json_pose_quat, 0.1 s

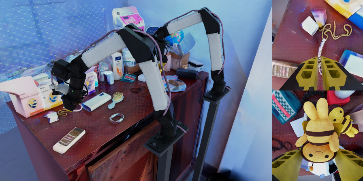R 358 -121 76, 18 -2 -98, -7 -100 0, 71. L 375 452 61, 31 17 -94, 48 -88 0, 6. Camera -322 770 564, 60 -63 -50, -73 -69 0
{"right": {"position": [0.358, -0.121, 0.076], "rotation": [0.005, 0.995, -0.035, 0.088], "gripper": 0.071}, "left": {"position": [0.375, 0.452, 0.061], "rotation": [0.043, -0.953, -0.245, -0.172], "gripper": 0.006}}

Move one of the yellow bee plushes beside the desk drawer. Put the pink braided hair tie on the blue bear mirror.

{"right": {"position": [0.358, -0.123, 0.081], "rotation": [0.006, 0.995, -0.035, 0.094], "gripper": 0.060}, "left": {"position": [0.377, 0.453, 0.070], "rotation": [0.046, -0.952, -0.240, -0.182], "gripper": 0.000}}
